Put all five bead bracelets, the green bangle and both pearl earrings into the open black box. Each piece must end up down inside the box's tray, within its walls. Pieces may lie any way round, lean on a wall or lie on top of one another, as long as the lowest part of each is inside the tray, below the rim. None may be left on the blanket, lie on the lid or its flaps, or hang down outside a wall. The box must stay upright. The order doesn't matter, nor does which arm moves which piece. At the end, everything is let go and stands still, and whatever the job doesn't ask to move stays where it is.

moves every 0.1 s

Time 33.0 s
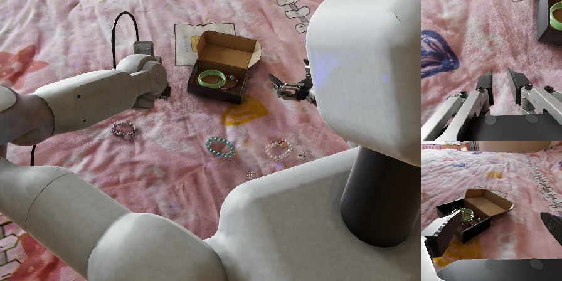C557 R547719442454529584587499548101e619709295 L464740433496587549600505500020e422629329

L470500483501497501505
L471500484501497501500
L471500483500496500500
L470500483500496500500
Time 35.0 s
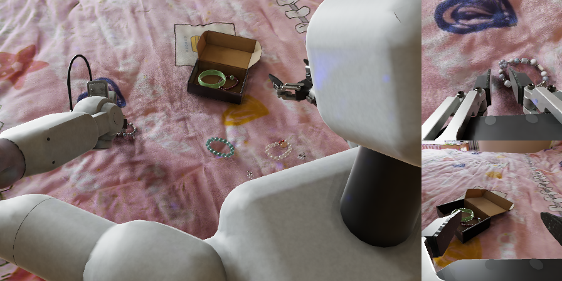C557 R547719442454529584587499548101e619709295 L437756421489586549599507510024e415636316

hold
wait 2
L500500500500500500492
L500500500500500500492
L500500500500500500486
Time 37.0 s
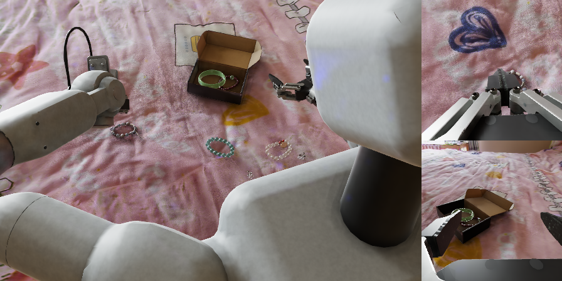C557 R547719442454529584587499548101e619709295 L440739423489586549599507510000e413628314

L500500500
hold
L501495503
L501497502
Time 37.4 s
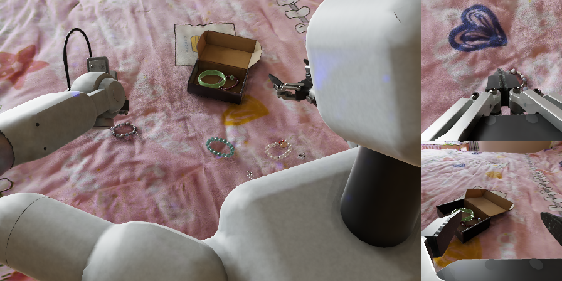C557 R547719442454529584587499548101e619709295 L440739423489587549599507510000e413629314

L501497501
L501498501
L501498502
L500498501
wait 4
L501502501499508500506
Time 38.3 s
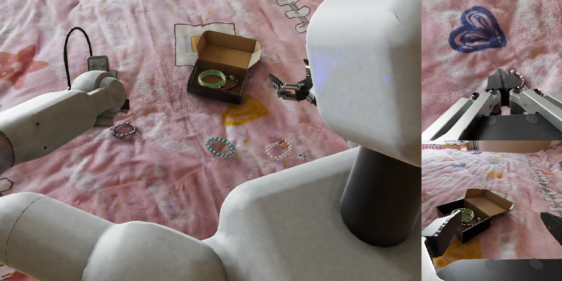C557 R547719442454529584587499548101e619709295 L441739423490587549600507507000e413628314

L501504501498515499506
L495505500498517500507
L493505500498517500507
L495505500498517500507
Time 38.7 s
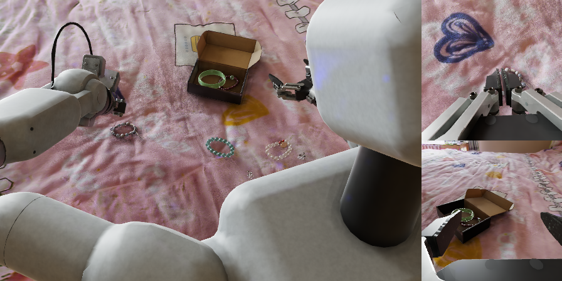C557 R547719442454529584587499548101e619709295 L442740424503588548599505484003e413626313

L495505501498516500505e505488510
L497506501497517500505e507488514
L495505502497518501500
L493505502498517500506
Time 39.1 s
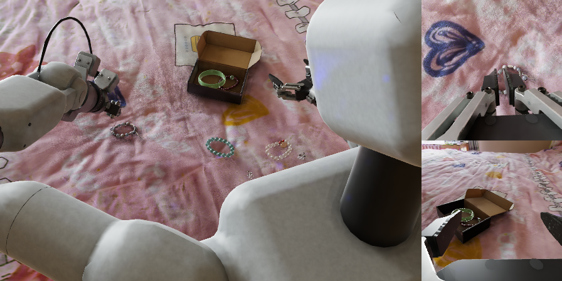C557 R547719442454529584587499548101e619709295 L442742424517589542590503456009e415623318

L495505502498517500500
L495506502498517500505
L496505503498517500500
L495507501498517500505
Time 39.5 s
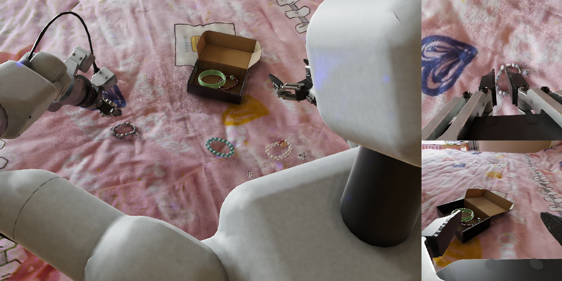C557 R547719442454529584587499548101e619709295 L443743425529590534575501434014e419623324

L495508500498517500500
L495509500498517501506
L495508501498518501500
L497508500497518500506
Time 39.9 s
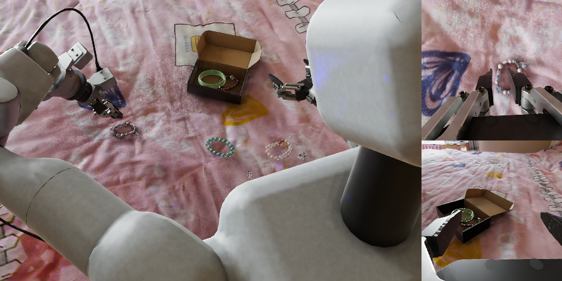C557 R547719442454529584587499548101e619709295 L443745425536590524558499419020e424626332

L495508501497517500500
L495509501498515501505
L495509501498514501500e518525517
L497513500499508500500e513523511
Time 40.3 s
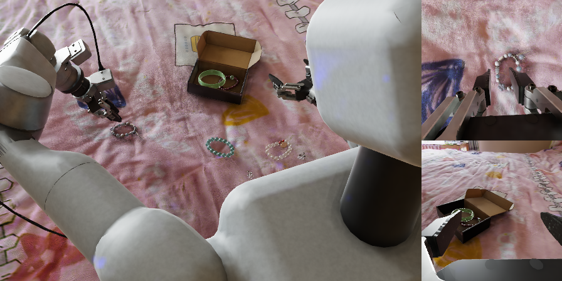C557 R547719442454529584587499548101e619709295 L443747425541591511536495407025e431634340

L500515504
L501515500
L502513499
L502508499
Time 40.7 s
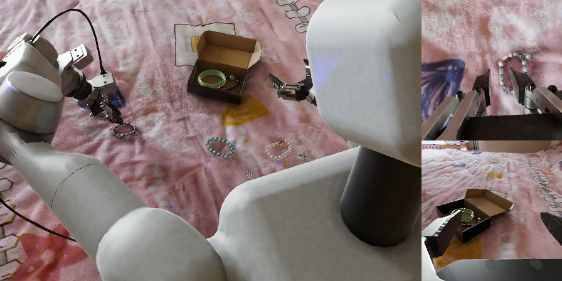C557 R547719442454529584587499548101e619709295 L443752425541590511536496407025e434639342

L501507499
L502508500
L503510499
L503509499
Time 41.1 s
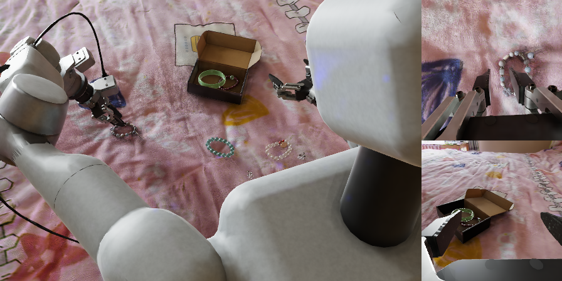C557 R547719442454529584587499548101e619709295 L443754425541590511536495407025e435641343

L502507500
L502504500
L502503499
L501502499
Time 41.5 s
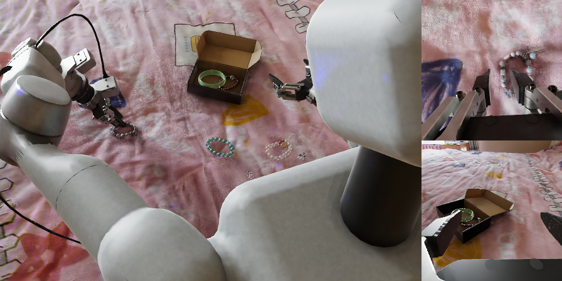C557 R547719442454529584587499548101e619709295 L443755426541590512536496407025e435642343

L501502499
L501502499
L502501498
L501501499
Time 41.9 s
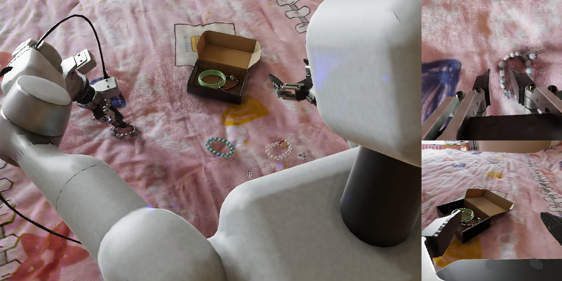C557 R547719442454529584587499548101e619709295 L444756425541590511536495407025e436642343

hold
hold
hold
hold
L501500499500500500492
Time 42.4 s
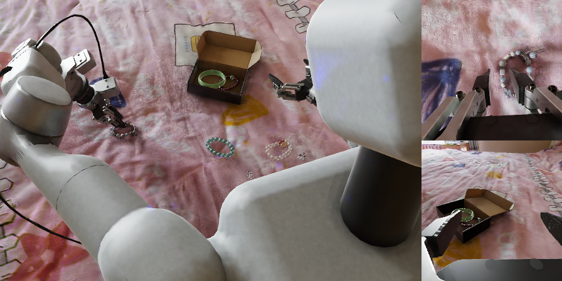C557 R547719442454529584587499548101e619709295 L444756425541590511536495407024e436642343

L501500500500500500492
L499500500500500501485
L498499501500500501487
L499499500500500500489
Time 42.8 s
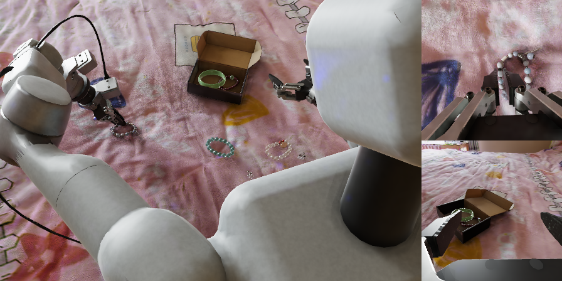C557 R547719442454529584587499548101e619709295 L444756425541591511536495407008e435642343

L499500500500500500492
L500500500500500500494
L500500500500500500494
L500500500500500500495
hold
L500493500
L500486500
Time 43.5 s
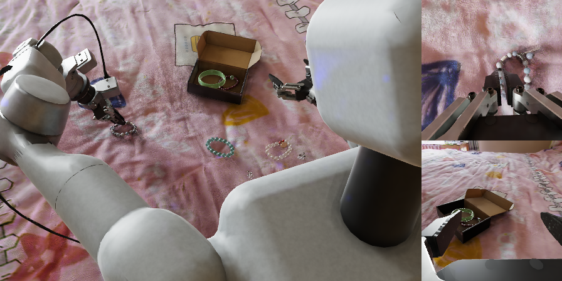C557 R547719442454529584587499548101e619709295 L444754425541590511536495407006e435640343

L502472502
L504463503
L508462505
L510467505
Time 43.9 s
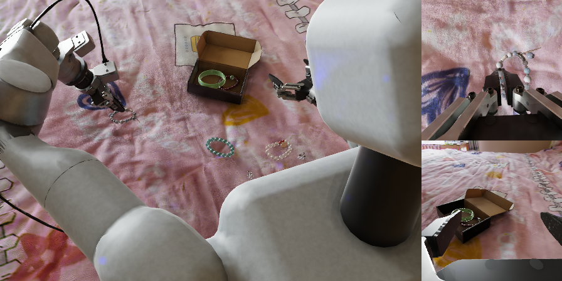C557 R547719442454529584587499548101e619709295 L446741427541591511536495407006e432631341

L507482502
L502493501
hold
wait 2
L508499504501499501495
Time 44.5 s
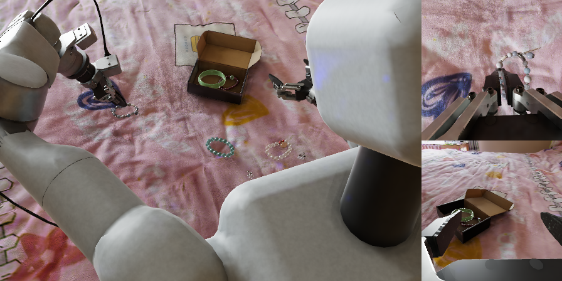C557 R547719442454529584587499548101e619709295 L447738428541591512536496407006e431627341

L518498510502498501495
L529496514503499501495
L535496518504499501495
L533495516503499501495
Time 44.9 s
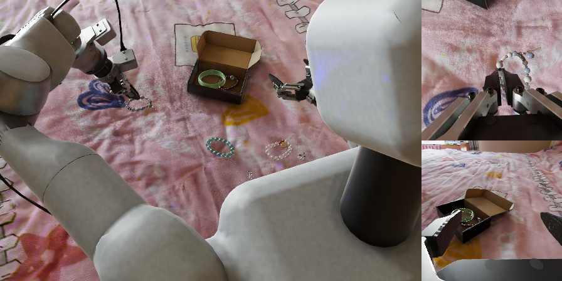C557 R547719442454529584587499548101e619709295 L457738433538591517539501408006e432625342

L533495515503498501495
L533495517504498501495e503500503
L534495515503499500495e504502504
L535496516503499500495
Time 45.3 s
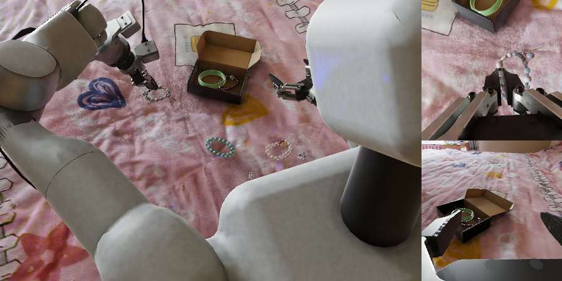C557 R547719442454529584587499548101e619709295 L468736440535591522542506410006e434624344

L535497516504498501495
L534497514503498501495
L533495514503499501495
L534495518504498501495
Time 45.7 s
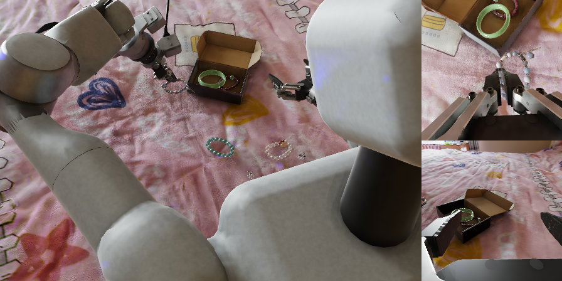C557 R547719442454529584587499548101e619709295 L480736446532591528545511412006e438624347

L533495516504498501495e509507507
L533496515503499501495e509509507
L536497516503498500495
L534497516504498500495
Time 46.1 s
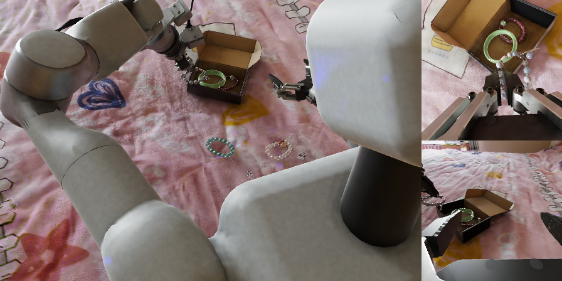C557 R547719442454529584587499548101e619709295 L492734454529590533548517414006e443627350

L533499515504498501495
L533502515503498501495
L533502513503499501495
L520512508
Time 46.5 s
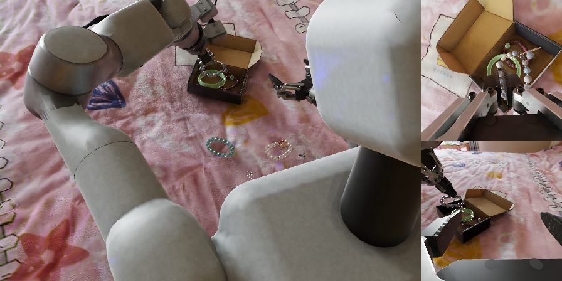C557 R547719442454529584587499548101e619709295 L503735459526589538550522416006e449629354

L511521504
L507522501
L503518500e504518501
L501515500e501516499
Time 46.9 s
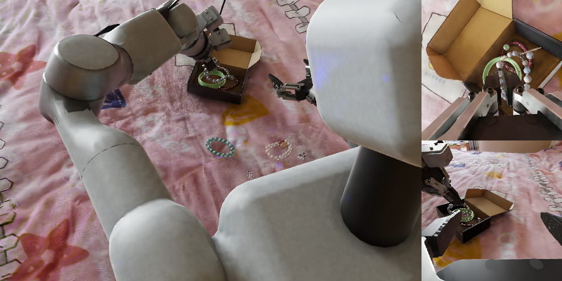C557 R547719442454529584587499548101e619709295 L505742460526589538550522416006e452635356

L501513499
L501511499
L502509499
L502506499
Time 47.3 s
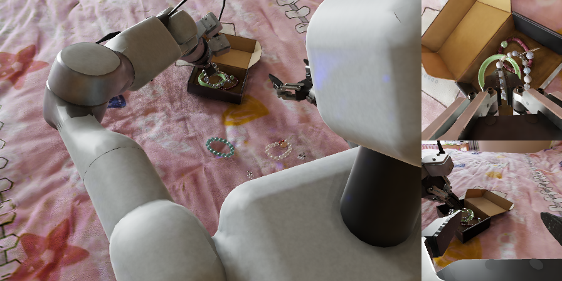C557 R547719442454529584587499548101e619709295 L505746460526589538550522416006e452638355

L501506500
L501507500
L502509499
L501506499
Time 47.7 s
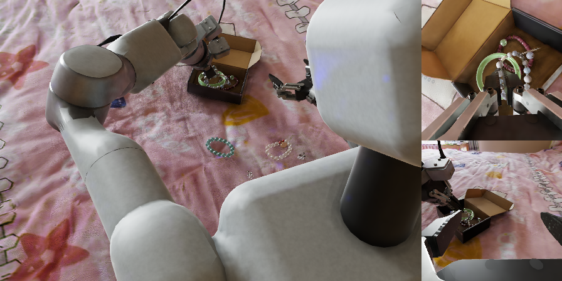C557 R547719442454529584587499548101e619709295 L505748459526589538550522416005e452639355

L501503500500500500516
L501501500500500500516
L502500500500500500513e499505498
L502501500e499505498
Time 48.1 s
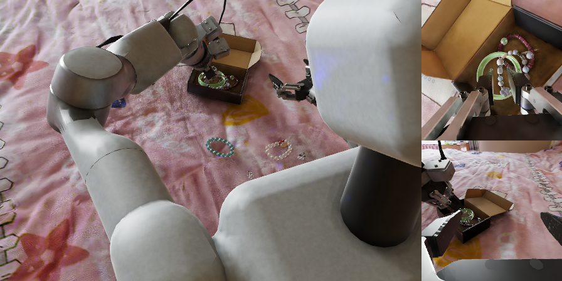C557 R547719442454529584587499548101e619709295 L504748460525589538550522416019e452640355

L503500499
hold
hold
hold
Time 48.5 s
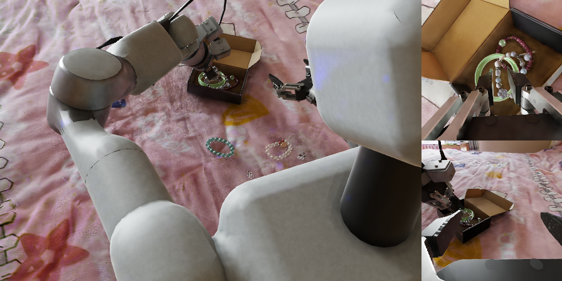C557 R547719442454529584587499548101e619709295 L505748459526589538550521416019e452640355

hold
L501489501
L501478501
Re514496506 L498466501
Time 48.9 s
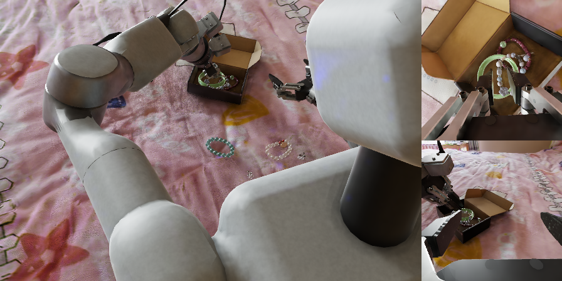C557 R547719442454529584588500548101e620709295 L505744459526589538550521416019e450638355

Re518495508 L495461499
L495466498501499499500
L488478491502497497500
L479489482502495496500
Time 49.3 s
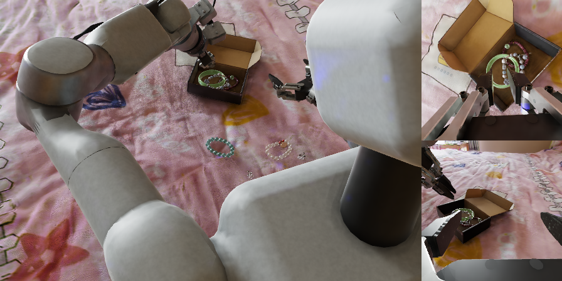C557 R547719442454529584587499549101e623708297 L502733458526588540552522418019e444632351

Re516495507 L474494479502494496500
R501502493497500499494e519493504 L478494478502495496500
R501505484494500496494 L478495476502495496500
R501504482494500497495 L477497478502495496500
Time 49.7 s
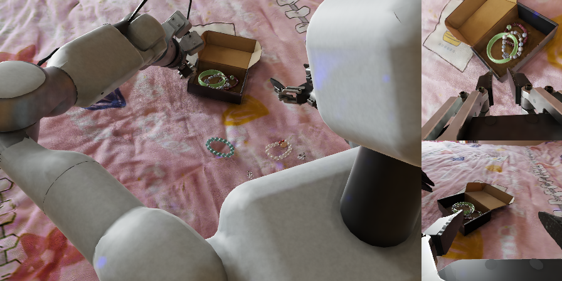C557 R548720439455534582588499548097e627707297 L490732449527585545561521424019e431631340

R501504477493500496488 L478497478502494496500
R503508471490500494490e517491495 L478498476502494496500e476496471
R502505471490499495493e519490498 L478498477502495496500e479495472
R501505470490499495488 L476498477502495496500
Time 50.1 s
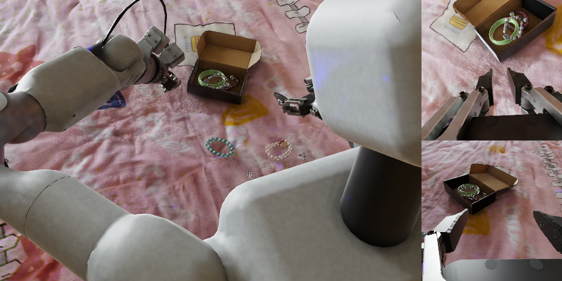C557 R549724428458550576587499548085e633703296 L479730440527582551569520431019e420631326

R502507469489500494489 L474497477502494496500
R501506470490500495492e559469537 L475498478502494496500
R501507469490498493488 L477499477502494496500
R500508467489498493489 L475499476502494496500
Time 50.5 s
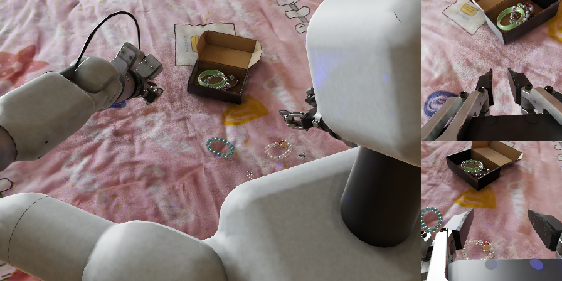C557 R551728415463564567588501547071e649693307 L468729431527578556576519438019e413631313

R501506470491498494492 L476499478501494496500
R501507470491498494488 L476500478501494496500
R503510467489499493489e520476540 L475499477502494496500
R503508470490499493492e515479538 L475500477502494497500
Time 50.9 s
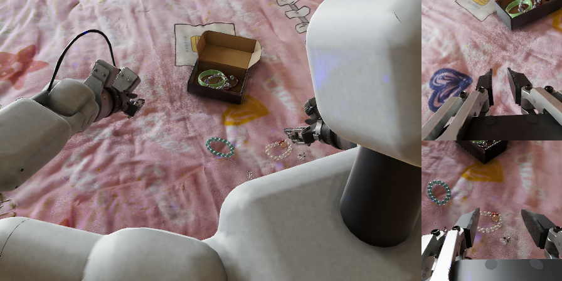C557 R552731403469576557588500548058e658684321 L457728423525575561582516446019e409631299

R503507471490499493488 L475500477502494496500
R503508469489499493490 L475499476502494496500
R503507471490499494493e502491525 L474500477501494496500
R505508471490499494488e500492524 L476499478501494496500
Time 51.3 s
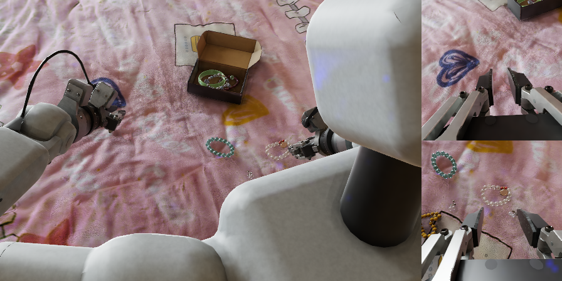C557 R553734391475586544587501549046e659682330 L446727414524572565588513453019e406631286

R506509470489500493489 L475499477502494496500e498504465
R505508472490500493492 L475500477502494496500e499504466
R503506478493499495493e498495520 L475499478502494496500
R504505482494499496495e502488522 L474497478502494496500
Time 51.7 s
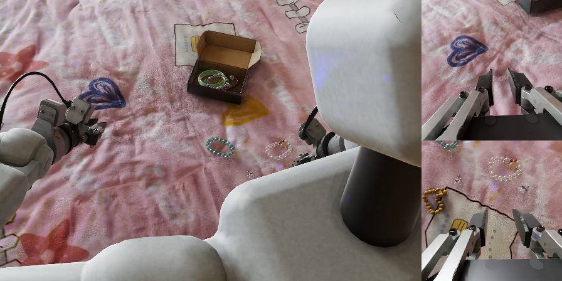C557 R553737381481593533587501549035e657682336 L436727405522569569592510461019e406631273

R507505486495500496500 L474498479502494497500
R505503492497500497500 L474499478502494497500
R504502496e504486516 L475500477502494496500
R504501498e506481520 L474500478501494496500
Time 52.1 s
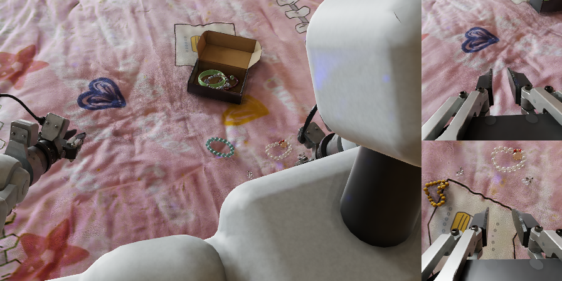C557 R553738378482594530587501549033e657679342 L425725396519565573595506470019e408630262

R506501499 L476500480501494496500
R505502498 L479500483502495497500
R506502498e505485513 L482501484501496498500
R504501499e505480518 L486501487500497498500
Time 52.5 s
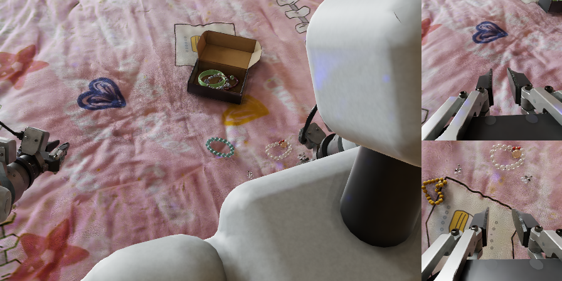C557 R554738378483594529587501549033e658676345 L418725391517563576597503476019e409628256

R503500501 L489500491501497498500
L493501495
Re503484515 L495502495
Re503480518 L495500495500499499500
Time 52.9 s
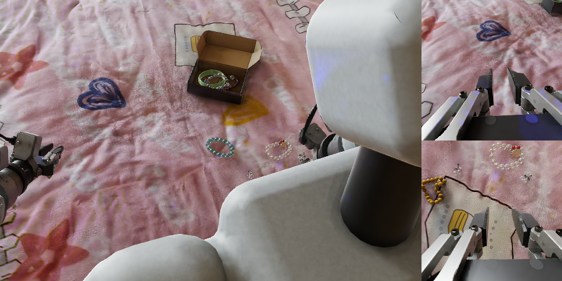C557 R554738378484594529587500549033e658672349 L415725388516562577598502478019e410628254

R502500502 L493500494
L493501494500498499500
L493501494
Re501484515 L494501495
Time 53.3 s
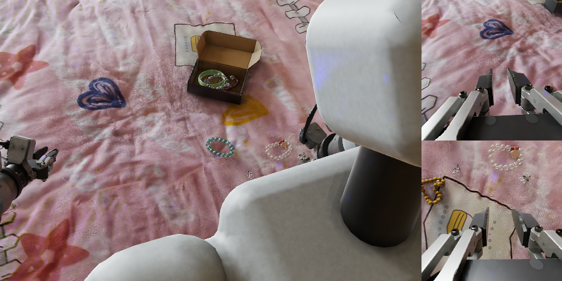C557 R555738378484594529587500549033e659670351 L413724386515562577598501480019e410628252

Re501485514 L497501497
L499501499
hold
hold
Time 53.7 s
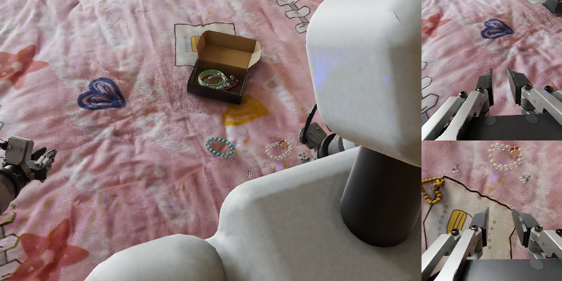C557 R555738378484594529587500549033e659667354 L412724386515562577598500480019e410628252

hold
hold
hold
hold
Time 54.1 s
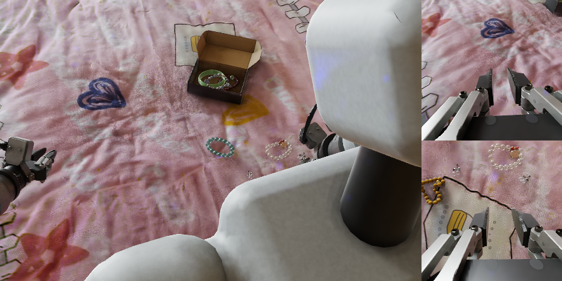C557 R555738378484594529587500549033e659666355 L412725385515562577598500480019e410628252

hold
hold
R501503507500508500500
R502506514500515500500
R502507518500518500500
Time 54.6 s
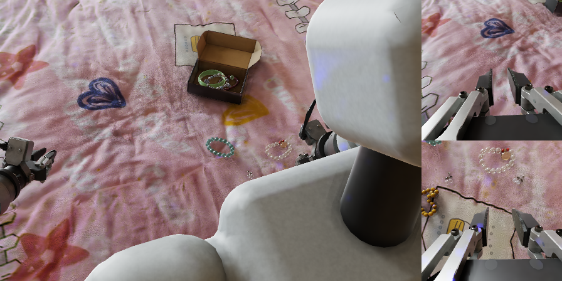C557 R556739381488594531593500536033e656669356 L412725385515562577598500480019e410628252

R503508518500519500500
R503508518500519500500e485509511
R503508518500518500500e486491527
R502504513501510500500
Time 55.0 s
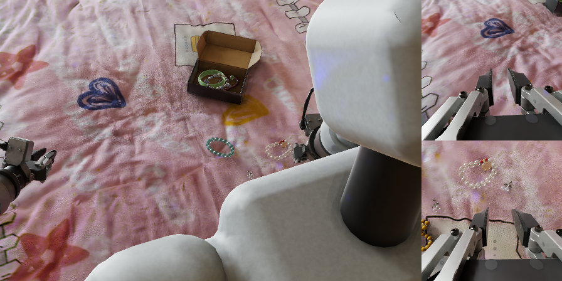C557 R557743388496594533599500511033e650671362 L412725385515562577598500480019e410628252

R502503512501508499500
R502504510500511500500
R501503513501511499500
R501503509501507499500e491486518
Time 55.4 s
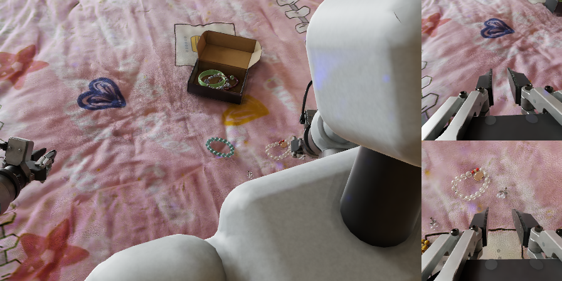C557 R557744391501594533600500497033e647666370 L412725385515562577598500480019e410628252

R501501509501505499500
R502503506500506500500
R501502508500506500500
R501503507500507500500
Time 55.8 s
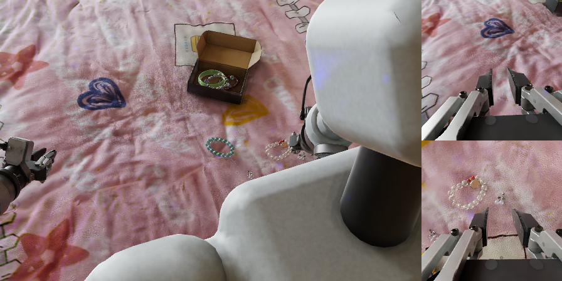C557 R558745393504594533599500489033e645664373 L412725385515562577598500480019e410628252

R501502507500506500500
R501501503
Re497494506
Re497495505
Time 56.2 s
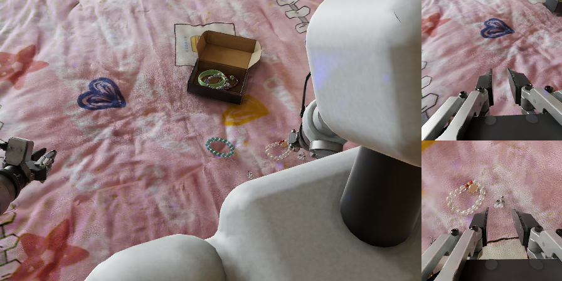C557 R558746395505594532599500484033e643662375 L412725385515562577598500480019e410628252

hold
hold
hold
R500508502501499500500
R501515503501498500500
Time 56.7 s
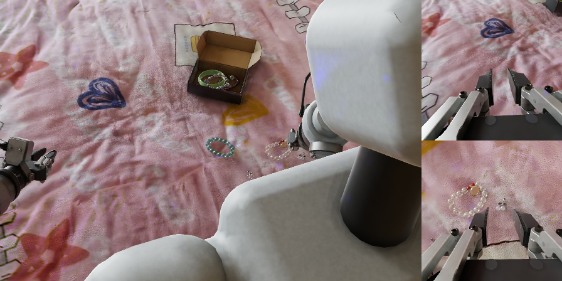C557 R558747396504594534599501485033e643661376 L412725385515562577598500480019e410628252

R503514500
R503512501e498492506
R502511502e497490508
R503510503
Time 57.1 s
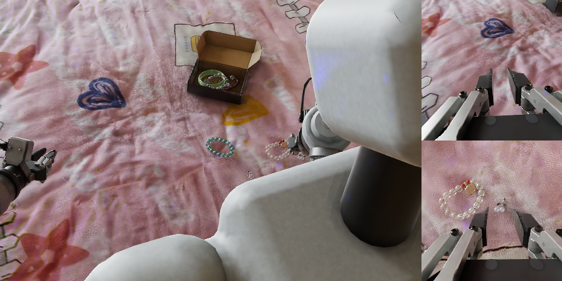C557 R559752396505594534599500486033e642660377 L412725385515562577598500480019e410628252

R501508502
R500506501
R500506501e496493506
R500507500e496491508
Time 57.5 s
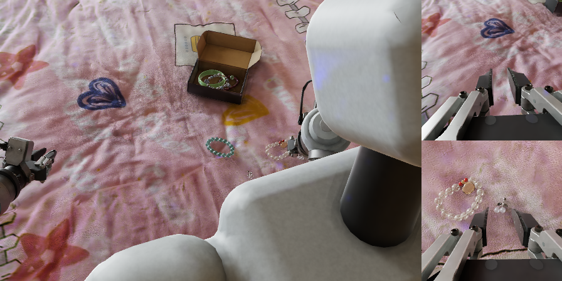C557 R558755397504594533599500486033e642659378 L412725385515562577598500480019e410628252

R501507503
R501505501
R501502501
hold
